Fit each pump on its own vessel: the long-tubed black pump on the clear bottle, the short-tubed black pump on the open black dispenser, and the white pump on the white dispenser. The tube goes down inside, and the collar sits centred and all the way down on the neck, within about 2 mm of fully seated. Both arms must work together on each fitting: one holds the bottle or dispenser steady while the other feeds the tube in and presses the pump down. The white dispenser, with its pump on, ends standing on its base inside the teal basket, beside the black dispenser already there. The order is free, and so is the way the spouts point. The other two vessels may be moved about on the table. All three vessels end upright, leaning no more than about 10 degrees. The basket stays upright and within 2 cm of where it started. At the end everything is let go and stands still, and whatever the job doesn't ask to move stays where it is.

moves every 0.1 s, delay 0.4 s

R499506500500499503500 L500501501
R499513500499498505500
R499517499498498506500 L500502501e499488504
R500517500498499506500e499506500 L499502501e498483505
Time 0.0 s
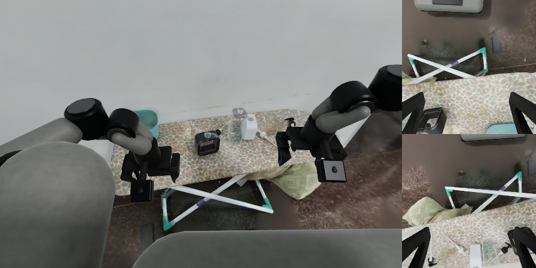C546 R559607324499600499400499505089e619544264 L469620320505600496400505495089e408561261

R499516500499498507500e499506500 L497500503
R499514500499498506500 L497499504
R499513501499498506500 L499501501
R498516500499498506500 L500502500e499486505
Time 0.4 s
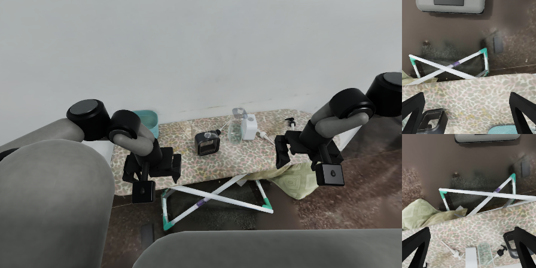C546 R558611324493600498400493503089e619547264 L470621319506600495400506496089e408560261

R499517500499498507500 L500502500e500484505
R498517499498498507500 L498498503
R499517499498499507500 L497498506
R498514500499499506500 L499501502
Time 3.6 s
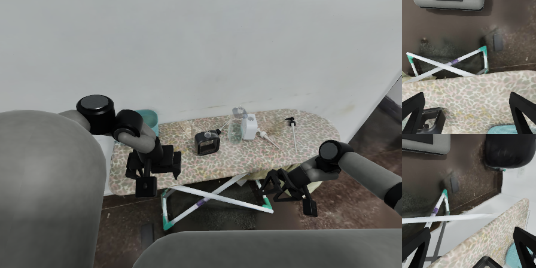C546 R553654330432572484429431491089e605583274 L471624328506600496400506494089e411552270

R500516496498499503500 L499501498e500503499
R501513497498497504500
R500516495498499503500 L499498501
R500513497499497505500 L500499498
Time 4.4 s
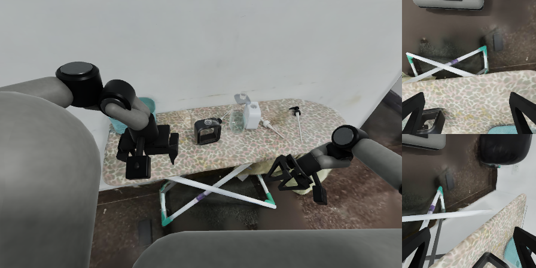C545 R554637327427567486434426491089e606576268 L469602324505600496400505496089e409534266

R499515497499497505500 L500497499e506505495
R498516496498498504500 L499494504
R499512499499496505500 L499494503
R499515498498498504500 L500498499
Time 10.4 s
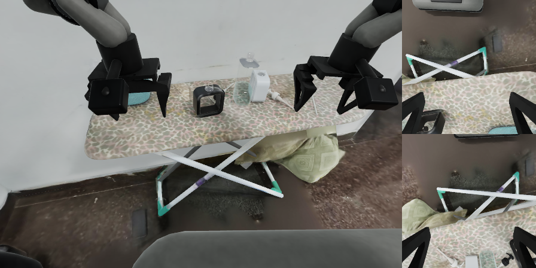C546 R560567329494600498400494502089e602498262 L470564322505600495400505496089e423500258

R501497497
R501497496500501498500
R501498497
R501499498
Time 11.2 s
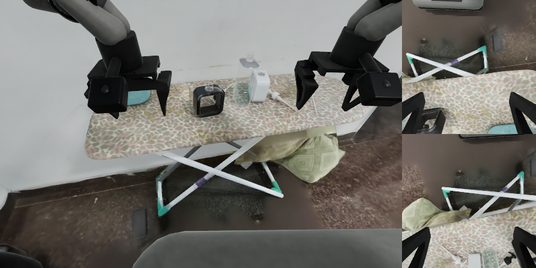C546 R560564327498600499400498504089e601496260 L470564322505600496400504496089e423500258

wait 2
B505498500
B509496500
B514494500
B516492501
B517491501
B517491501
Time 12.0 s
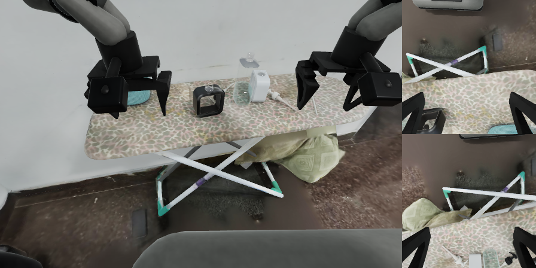C546 R560564327498600499400498504089e601496260 L470564323505600496400505496089e423500258

B517491501
B517491501
B517491501
B517492501
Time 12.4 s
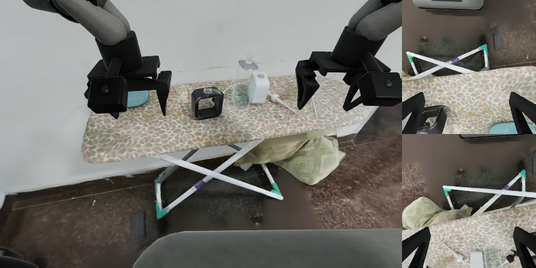C546 R561562332498600499400498504089e602495264 L471562327505600496400504496089e424498262

B517492501
B517492501
B517491501
B517491501
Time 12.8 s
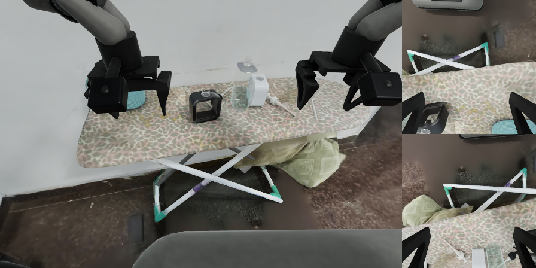C546 R560564329498600499400498502089e602496263 L470564323505600496400504494089e424500258

B517491501
B518491501
B518491501
B518491501
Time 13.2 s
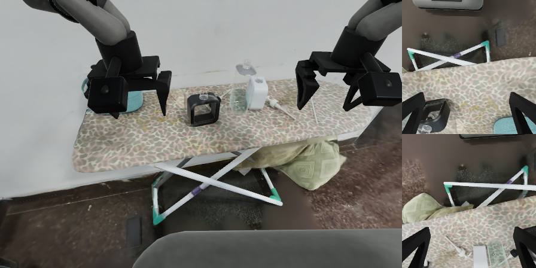C546 R561564330498600499400498503089e602497263 L471565325505600496400504495089e424500260

B517491501
B517492501
B517492501
B517492501
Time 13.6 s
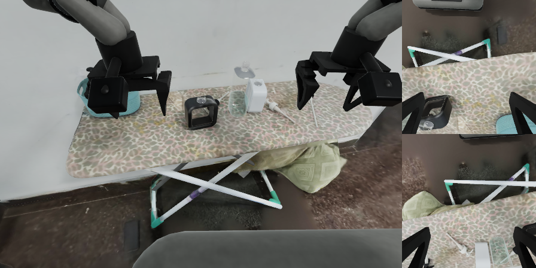C546 R558564330498600499400498504089e599496263 L468564325505600496400504496089e421500261

B517491501
B517491501
B517491501
B517491501
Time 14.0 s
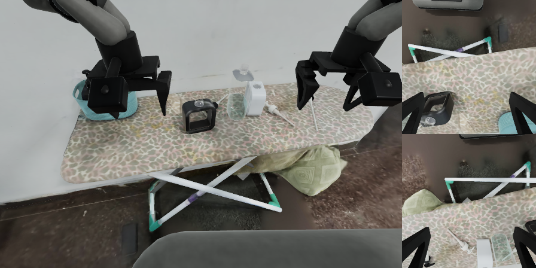C545 R564561329498600499400498505089e605493261 L474561325505600496400504497089e427497260

B517491501
B517492501
B517492501
B517492501
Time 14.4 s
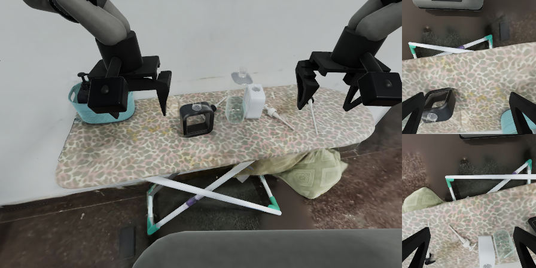C546 R561564330498600499400498503089e603496263 L471564324505600496400504495089e425500259

B517491501
B517491501
B517491501
B517491501
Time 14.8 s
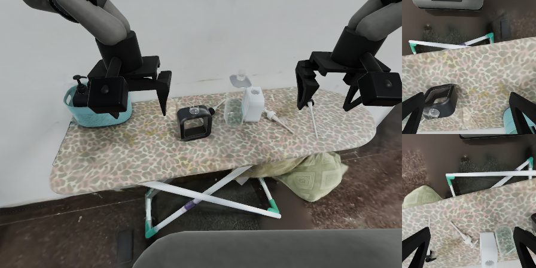C546 R561564329498600499400498504089e602497262 L471565324505600496400504496089e424500259

B517491501
B517491501
B517492501
B517492501
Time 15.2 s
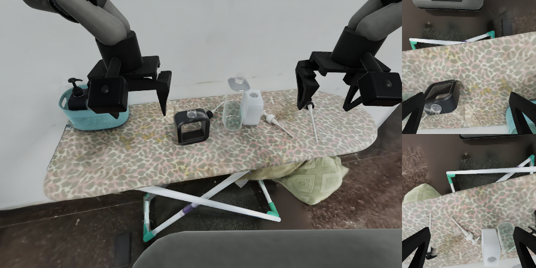C547 R561564330498600499400498502089e603496263 L471564324505600496400504494089e425500258

B517492502
B517491501
B518491501
B518491501
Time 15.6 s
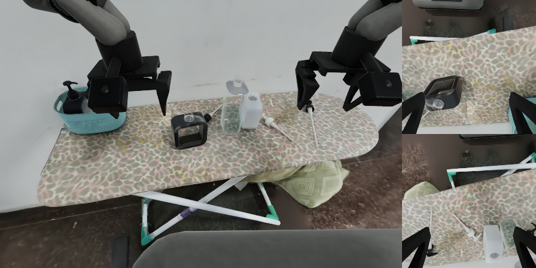C546 R562563331498600499400498504089e603496264 L472564326505600496400504496089e426499262

B518491501
B517491501
B517491501
B517491501
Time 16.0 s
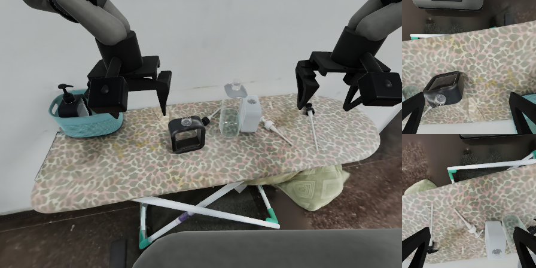C547 R566566329498600499400498504089e607498262 L476566324505600496400504495089e429502259

B517492501
B517492501
B517492501
B517491501
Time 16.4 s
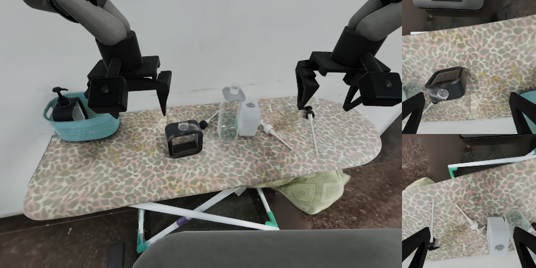C545 R561564331498600499400498503089e603496264 L471564325505600496400504495089e425500260

B517491501
B517491501
B517491501
B517491502
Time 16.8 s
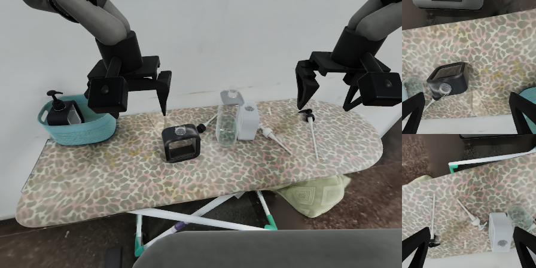C545 R562563331498600499400498504089e603495264 L472563326505600496400504496089e426499262

B517491501
B517491501
B517492501
B517492501
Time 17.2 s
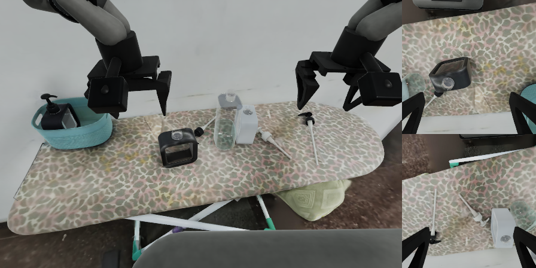C546 R560562327498600499400498503089e602495261 L470563322505600496400504495089e424498257

B517492501
B517491501
B517491501
B518491501
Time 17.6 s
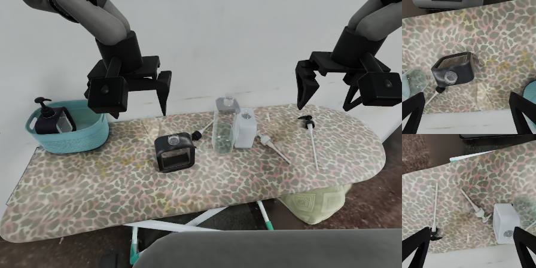C547 R560561330498600499400498504089e602494263 L470562325505600496400505496089e424497261

B518491501
B518491502
B517491501
B517492501
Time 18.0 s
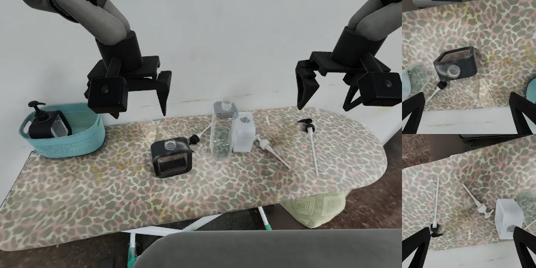C546 R562565330498600499400498503089e603497263 L472565325505600496400505495089e425501260

B517492501
B517492501
B517491501
B517491501
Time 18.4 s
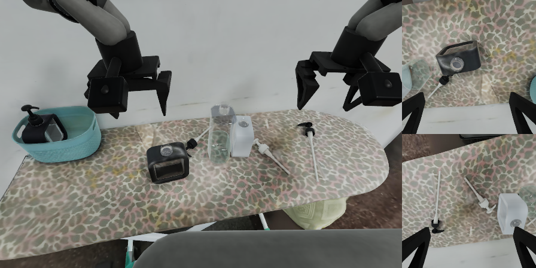C547 R558568328498600499400498503089e600500262 L468568322505600496400505494089e422504257

B512493501
B508496500
hold
hold
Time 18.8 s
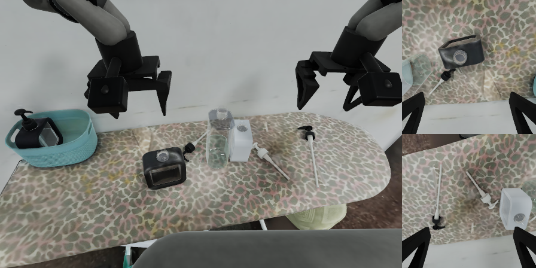C546 R561564329498600499400498503089e602497261 L471565323505600496400505495089e424500258

hold
hold
L496505499499498498500
L491508499497496496500
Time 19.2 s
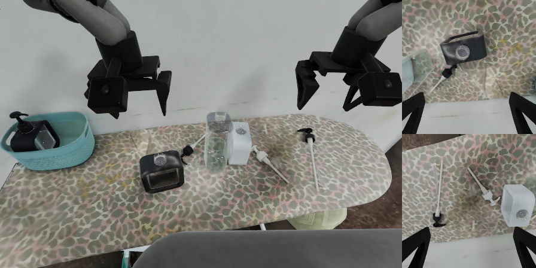C546 R562563327498600499400498504089e603495260 L472563323505600496400505496089e425499258

L490507499497497497500
L492505498494493494500
L497502497492490490500
L493502499490487489500
L492502499490487490500
R499501502505499499500 L491502498490487490500
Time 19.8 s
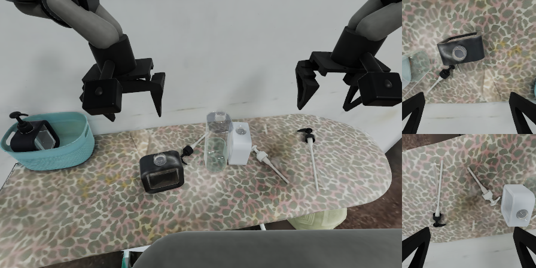C546 R562563327498600499400498504089e603495260 L470565323509599493401509492089e424500258

R497502505509498499500 L491502497489487490500
R493500509514497499500 L490502498489487491500
R492499513517497499500 L491503499490488491500
R492498510512498500500 L493503499493492494500
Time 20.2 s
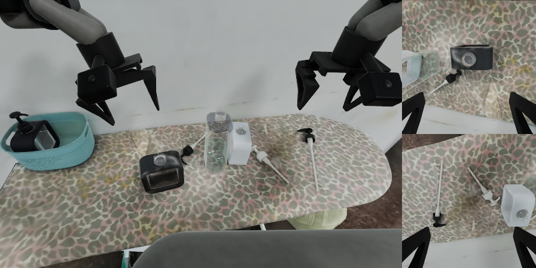C546 R562563327499600500400499504089e603495260 L469564323527595484406523474089e423502258

R493498510510499500500 L493504498494493496500
R492498513512499500500 L495502498494493495500
R489499513513498500500 L493502498493492494500
R493499510509499501500 L493503498494494496500
